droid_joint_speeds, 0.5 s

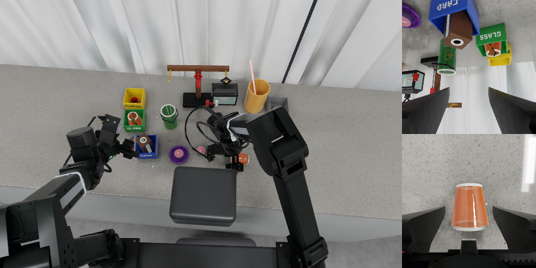R joints 30 134 79 -42 14 -57, 336 -117 28, -1 -29 -96, -100 5 -1, 74. L joints 14 80 26 11 24 22, 337 265 185, 74 -23 -64, 30 95 0, 49. Camera -17 17 920, 45 1 -89, 2 -100 0

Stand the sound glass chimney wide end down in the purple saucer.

[0.06, -0.19, 0.13, -0.34, -0.03, 0.16, 0.11, 0.00, 0.00, 0.00, 0.00, 0.00, 0.00, 0.40]
